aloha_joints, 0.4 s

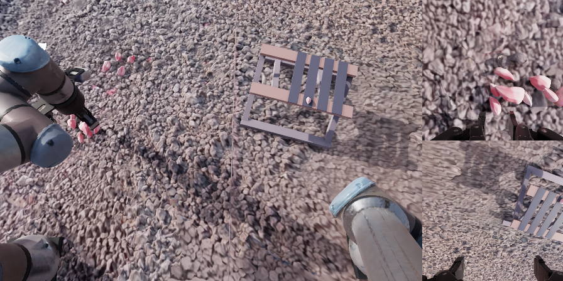R joints 44 -125 110 -94 -70 -42, 380 -539 418, 47 2 -88, -2 100 1, 88. L joints 53 -88 132 -133 -90 7, 398 344 66, 0 0 -100, 69 73 0, 31. Camera 66 -5 764, 34 -2 -94, -3 -100 1
[0.930, -1.543, 2.303, -2.329, -1.567, 0.127, 0.36, 0.774, -2.182, 1.912, -1.636, -1.216, -0.735, 1.00]

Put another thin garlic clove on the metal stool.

[0.927, -1.544, 2.307, -2.329, -1.568, 0.129, 0.37, 0.774, -2.182, 1.912, -1.636, -1.216, -0.735, 1.00]
